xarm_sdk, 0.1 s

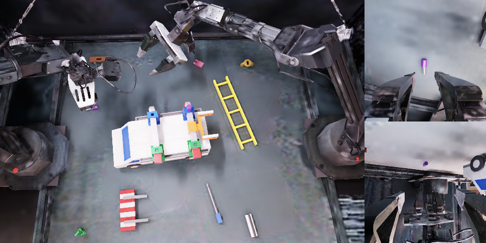R 262 117 106, -38 69 -61, -86 -50 -3, 67. L 161 289 82, 0 -2 -100, -96 -27 0, 30. Camera -188 29 822, 34 -2 -94, -3 -100 1
right.set_servo_cartesian([261.5, 117.1, 106.2, -177.2, 52.1, -57.5])
right.set_gripper_position(832)
left.set_servo_cartesian([160.8, 289.0, 82.4, 179.7, -1.2, -74.3])
left.set_gripper_position(371)

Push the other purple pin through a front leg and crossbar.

right.set_servo_cartesian([260.4, 116.6, 106.1, -177.1, 52.1, -57.3])
right.set_gripper_position(843)
left.set_servo_cartesian([161.9, 292.5, 71.3, 179.8, -0.8, -73.8])
left.set_gripper_position(377)
